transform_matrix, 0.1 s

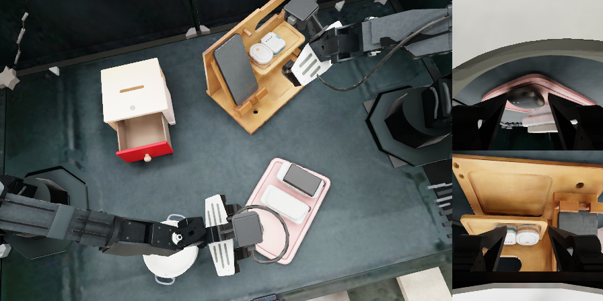R 166 -187 123, 45 32 -83, -57 82 0, 54. L -158 -3 25, -2 -67 -74, 100 -3 0, 54. Camera -181 22 665, 32 -3 -95, -22 -97 -5
right matrix: -0.682 -0.573 0.453 0.166 -0.476 0.819 0.320 -0.187 -0.555 0.003 -0.832 0.123; gripper: 0.054
left matrix: 0.020 1.000 -0.017 -0.158 0.745 -0.026 -0.667 -0.003 -0.667 0.001 -0.745 0.025; gripper: 0.054

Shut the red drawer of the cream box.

right matrix: -0.682 -0.573 0.453 0.166 -0.476 0.819 0.320 -0.187 -0.555 0.002 -0.832 0.123; gripper: 0.055
left matrix: 0.008 1.000 -0.027 -0.161 0.726 -0.025 -0.687 -0.009 -0.687 -0.014 -0.726 0.062; gripper: 0.055
